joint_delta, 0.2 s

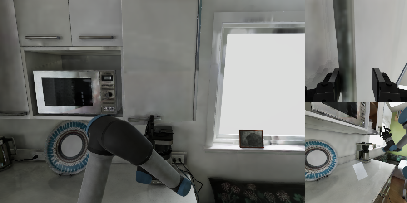R joints -227 -71 118 -289 -72 -37, 444 -171 537, 53 -12 84, -84 -22 50, 32. Camera -419 -169 803, 98 -1 -19, -1 -100 0

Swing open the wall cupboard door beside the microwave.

R447469532488535592499
